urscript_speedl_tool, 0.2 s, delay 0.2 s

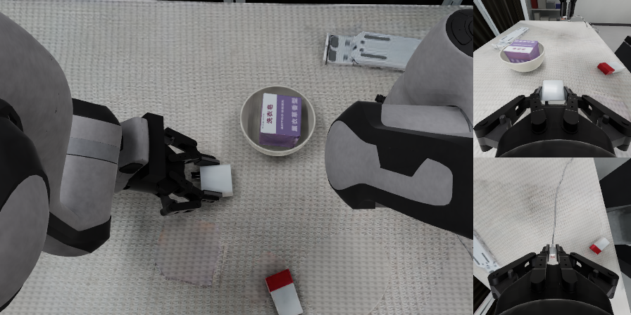R 198 738 285, -6 100 -2, -46 -4 -89, 14. L -43 833 310, 78 62 7, 9 0 -100, 46. Camera 859, 0 92 38, 100 0 0

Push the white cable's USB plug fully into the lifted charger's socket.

speedl(in_tool([0.000, 0.000, 0.000, 0.00, 0.00, 0.00]), a=5) # right
rq_move(255) # right
speedl(in_tool([0.000, -0.002, 0.000, 0.00, 0.00, 0.00]), a=5) # left
rq_move(237) # left
